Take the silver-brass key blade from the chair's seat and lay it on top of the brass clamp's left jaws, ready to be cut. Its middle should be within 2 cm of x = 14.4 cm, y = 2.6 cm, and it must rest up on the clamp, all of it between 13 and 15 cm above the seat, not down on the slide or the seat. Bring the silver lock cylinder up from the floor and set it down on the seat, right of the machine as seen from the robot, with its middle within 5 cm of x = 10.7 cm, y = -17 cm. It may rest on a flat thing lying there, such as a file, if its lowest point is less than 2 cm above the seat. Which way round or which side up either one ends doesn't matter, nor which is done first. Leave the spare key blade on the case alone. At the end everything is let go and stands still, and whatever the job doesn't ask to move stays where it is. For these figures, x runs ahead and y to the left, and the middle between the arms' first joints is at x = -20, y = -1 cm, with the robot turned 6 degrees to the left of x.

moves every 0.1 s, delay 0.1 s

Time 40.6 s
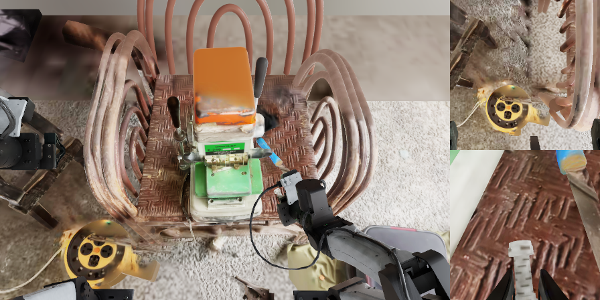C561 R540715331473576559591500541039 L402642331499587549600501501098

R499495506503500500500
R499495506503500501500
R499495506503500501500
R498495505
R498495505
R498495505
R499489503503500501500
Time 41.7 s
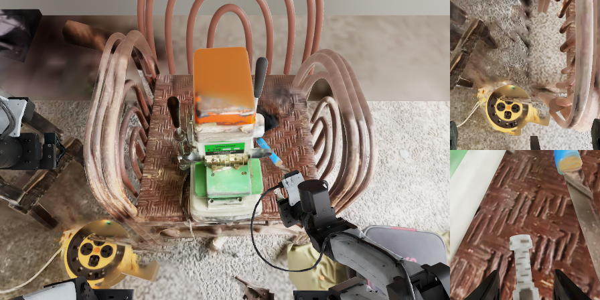C561 R541709330472573563591500541040 L402642331499587549600501501098

R502475492
R502467492
R502460490
R499455488
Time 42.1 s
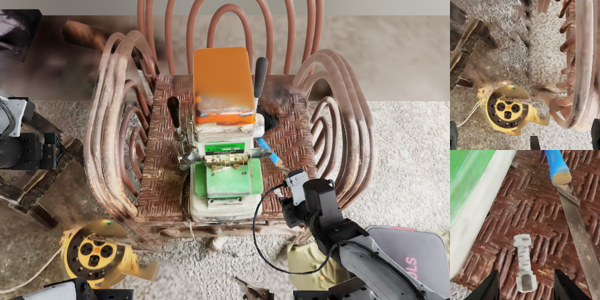C561 R541701329472572563591500541040 L402642331499587549600501501098

R495454485
R496471486496500499500
R500488488495502499500
R504500491495503499500
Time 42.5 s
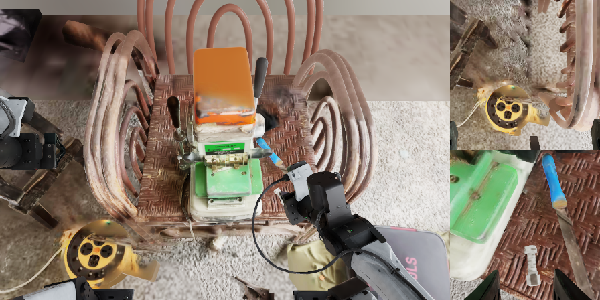C561 R539689327471572563590500543040 L402642331499587549600501501098

R503500494497503500500
R501496498
R501494499
R500494500
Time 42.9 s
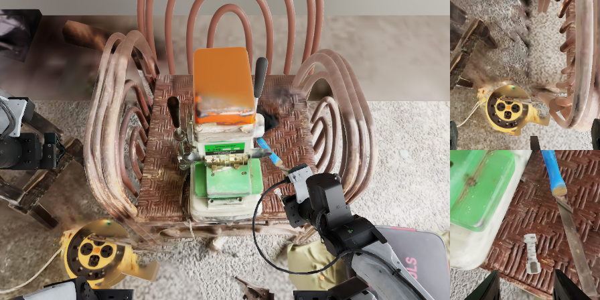C561 R540691325472574561591500541040 L402642331499587549600501501098

R500493501
R499494502
R499496502
R499498502
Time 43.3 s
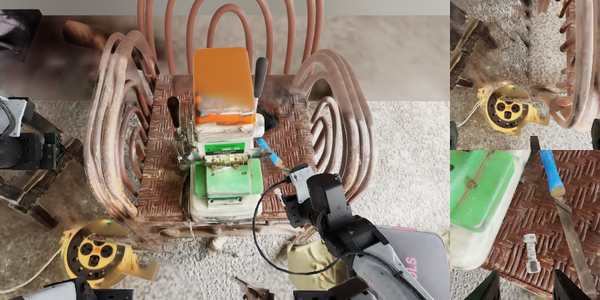C561 R540689325472574562592501540040 L402642331499587549600501501098

hold
hold
hold
hold
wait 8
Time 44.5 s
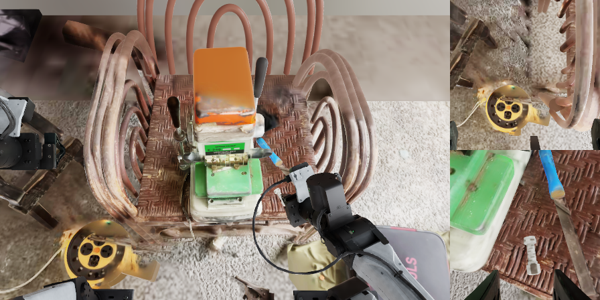C561 R540689325472573562592501540040 L402642331499587549600501501098

done
